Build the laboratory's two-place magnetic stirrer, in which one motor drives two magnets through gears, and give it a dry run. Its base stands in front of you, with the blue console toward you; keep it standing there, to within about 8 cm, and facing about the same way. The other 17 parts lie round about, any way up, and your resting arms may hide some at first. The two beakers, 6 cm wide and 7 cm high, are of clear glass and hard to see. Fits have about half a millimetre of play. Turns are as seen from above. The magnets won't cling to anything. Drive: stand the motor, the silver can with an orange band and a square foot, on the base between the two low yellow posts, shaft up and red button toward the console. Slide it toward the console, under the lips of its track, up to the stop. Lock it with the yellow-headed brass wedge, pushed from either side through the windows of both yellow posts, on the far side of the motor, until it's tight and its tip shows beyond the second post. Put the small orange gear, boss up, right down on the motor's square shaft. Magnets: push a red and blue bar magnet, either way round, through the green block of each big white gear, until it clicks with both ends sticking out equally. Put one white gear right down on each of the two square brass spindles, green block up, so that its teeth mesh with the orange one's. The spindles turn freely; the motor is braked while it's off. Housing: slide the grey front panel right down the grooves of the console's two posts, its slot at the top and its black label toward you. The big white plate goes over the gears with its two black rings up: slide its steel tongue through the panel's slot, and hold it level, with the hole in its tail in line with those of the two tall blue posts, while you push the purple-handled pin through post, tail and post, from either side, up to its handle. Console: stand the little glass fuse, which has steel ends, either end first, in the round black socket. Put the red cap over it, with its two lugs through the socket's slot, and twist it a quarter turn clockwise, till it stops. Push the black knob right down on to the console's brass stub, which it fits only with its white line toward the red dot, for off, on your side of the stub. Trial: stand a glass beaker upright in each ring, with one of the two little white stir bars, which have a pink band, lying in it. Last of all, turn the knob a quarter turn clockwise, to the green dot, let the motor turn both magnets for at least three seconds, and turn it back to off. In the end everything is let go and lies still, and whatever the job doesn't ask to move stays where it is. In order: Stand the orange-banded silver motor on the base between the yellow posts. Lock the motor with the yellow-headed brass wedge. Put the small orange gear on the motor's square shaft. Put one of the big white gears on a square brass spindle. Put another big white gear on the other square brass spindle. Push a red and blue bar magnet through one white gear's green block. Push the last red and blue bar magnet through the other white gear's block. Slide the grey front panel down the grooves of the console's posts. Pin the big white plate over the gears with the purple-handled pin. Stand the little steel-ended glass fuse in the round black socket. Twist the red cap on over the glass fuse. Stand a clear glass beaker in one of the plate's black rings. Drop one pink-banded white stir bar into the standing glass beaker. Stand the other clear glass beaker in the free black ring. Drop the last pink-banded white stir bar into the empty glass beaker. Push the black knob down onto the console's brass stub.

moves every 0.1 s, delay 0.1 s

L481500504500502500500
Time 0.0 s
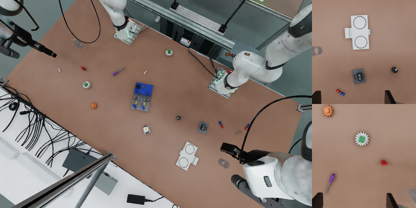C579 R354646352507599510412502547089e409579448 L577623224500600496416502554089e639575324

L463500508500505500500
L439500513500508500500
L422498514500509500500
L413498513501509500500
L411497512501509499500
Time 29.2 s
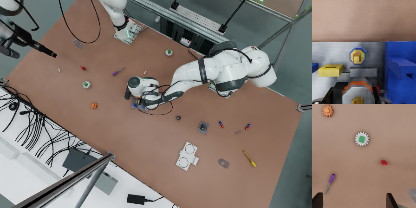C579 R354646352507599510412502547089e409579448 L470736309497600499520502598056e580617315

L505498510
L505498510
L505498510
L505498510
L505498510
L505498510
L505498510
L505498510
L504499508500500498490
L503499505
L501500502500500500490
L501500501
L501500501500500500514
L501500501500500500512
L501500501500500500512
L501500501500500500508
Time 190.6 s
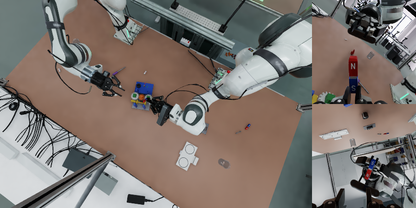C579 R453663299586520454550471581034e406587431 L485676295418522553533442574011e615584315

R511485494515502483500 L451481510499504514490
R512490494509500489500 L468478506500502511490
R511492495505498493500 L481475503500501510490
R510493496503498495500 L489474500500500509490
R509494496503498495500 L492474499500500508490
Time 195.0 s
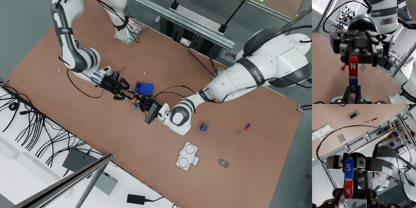C579 R470659293589514456545451575034e408590426 L470672298419511557544448573011e606591310

R501503487501503496500
R502504487501503496500
R502503489501503497500
R501503492
R499500496
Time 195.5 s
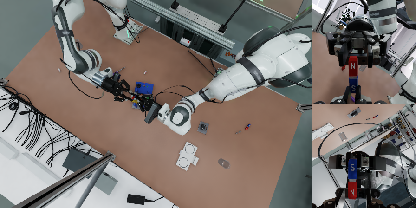C579 R471660291588512454545449573034e408591424 L470672298419511557544448573011e606591310

R498498499
R498498501
R498498502
R499499502
R499499503
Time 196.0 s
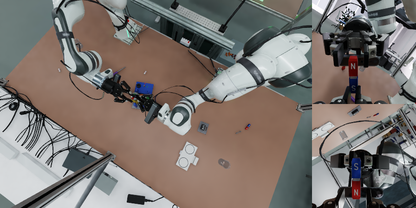C579 R470660290588511453545448573034e407592423 L470672298419511557544448573011e606591310

R499500503
R500500503
R500500503
R500500503
R500500503
R500500503
R500500503
R500500503
R500500503
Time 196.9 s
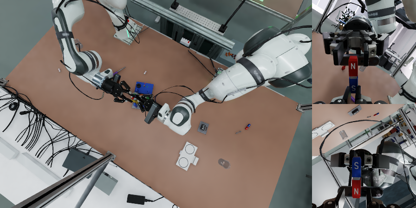C579 R470660290588511453545449573034e407592423 L470672298419511557544448573011e606591310

R500500503
R500500502
hold
hold
hold
hold
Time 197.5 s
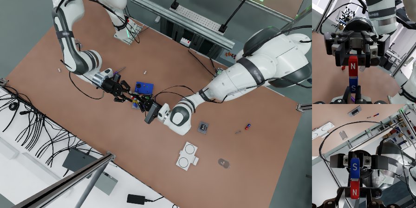C579 R470660290588512454545449573034e407591424 L470672298419511557544448573011e606591310

hold
hold
R500500500500500500466
R500500500500500500466
R500500500500500500466
R500500500500500500480
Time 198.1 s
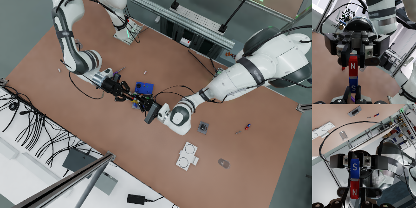C579 R470660290588512453546449573016e407591424 L470672298419511557544448573011e606591310

R500500500500500500489
R500500500500500500489
R500500500500500500489
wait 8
L500500500500500500515
L500500500500500500515
L500500500500500500515
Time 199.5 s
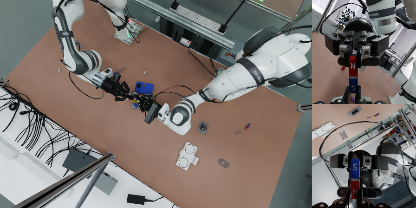C579 R470660290588512453546449573012e407591424 L470672298419511557544448573015e606591310

L500500500500500500507
hold
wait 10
R491500504498500502490 L510499493
R482500509496499503490 L520498486
R478505513489498511490 L537497479501498497500
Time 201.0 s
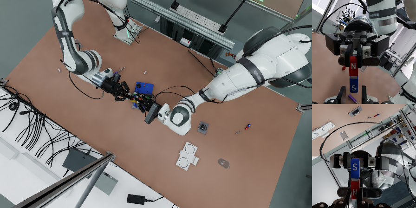C579 R469660290587512453546450573012e407591424 L470672297418511557544448573026e607590310

R478510516483496519490 L553495477502497494500
R483516518477493527490 L573494479505493487500
R487521517474491532490 L588492484507489481500
R490524515472489535490 L599492489509485476500
R491525514472487536490 L605493493510481474500
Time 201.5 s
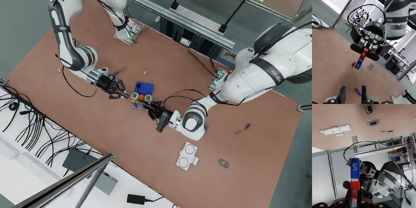C579 R462664294585522452552485584012e408588428 L487672284414518548528438573026e616585313

R492526513472485536490 L608494496511479473500
R492527513473483537490 L609496497512478474500
R492527512473482537490 L608498496513476475500
R492526512474480536490 L606498494514475476500
R492526512475478536490 L605499492515474477500
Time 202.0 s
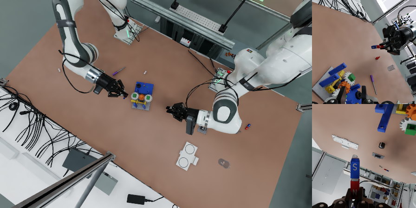C579 R458673298578542454531537587012e411586431 L521672277412541526482423561026e642574332

R491526511476477535490 L603498491515473478500
R491526511476475535490 L602498490515471479500
R491525511477474534490 L601498490514470480500
R490525511478472534490 L599499488514469480500
R490525511479471533490 L598500486514468481500
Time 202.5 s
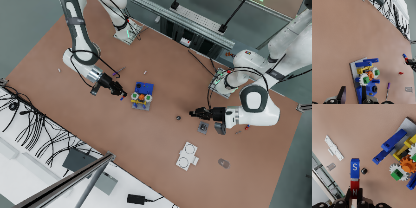C579 R454682301568560459483568572012e413585432 L556672269421561506442423527026e661577355

R490525510480469532490 L594501478514467481500
R490525510482468532490 L590502472514467481500
R490525510483467531490 L587503465515466481500
R490525509484466531490 L585504461516465481500
R490525509485464530490 L585503462516465482500
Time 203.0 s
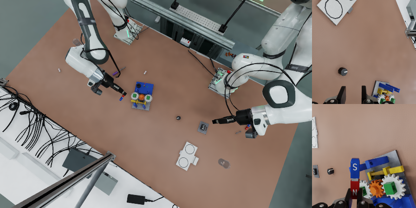C579 R450690306556576466434565538012e415585432 L590671257437577487426436480026e660583374

R490525508486463529490 L585502463517464482500
R490525507488462527490 L588503468517464483500
R490526506489461527490 L590505471518463483500
R490527505491460526490 L593506478519463484500
R490528504492460525490 L594506483519462484500
